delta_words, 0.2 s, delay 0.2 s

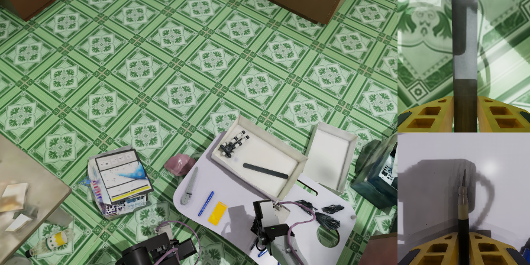R 239 1048 116, 17 96 21, 79 0 -61, 8. L -122 1244 68, -10 95 31, 95 0 31, 19. Camera 1321, 0 91 42, 100 0 0

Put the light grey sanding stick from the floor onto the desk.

R right 0 tipaway 0 close 3 L left 2 away 1 tipaway 1 tipleft 1 close 2
